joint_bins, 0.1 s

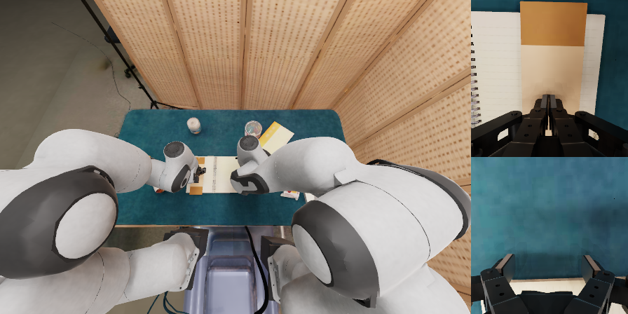R joints 20 21 7 -141 -14 161 82, 416 -26 26, 1 -3 -100, -100 -5 -1, 70. L joints 17 10 -15 -162 14 171 116, 361 237 31, 1 -1 -100, -12 99 -1, 1. Camera 158 8 846, 37 4 -93, 10 -99 0

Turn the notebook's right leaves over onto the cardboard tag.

129 130 127 129 127 129 129 210 128 128 128 128 128 128 128 1
